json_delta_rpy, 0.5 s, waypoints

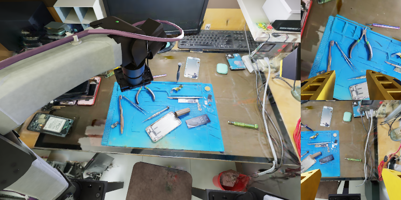R 282 -319 303, 49 0 -87, -1 -100 0, 93. L 343 90 144, 31 14 -94, 39 -92 -1, 43. Camera 59 3 546, 48 6 -87, 7 -100 -3

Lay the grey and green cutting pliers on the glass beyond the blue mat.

{"left": {"position": {"x": 28.5, "y": -70.3, "z": -58.2}, "rotation": {"roll": -0.8, "pitch": 0.2, "yaw": 10.0}, "grip": 0.45}}
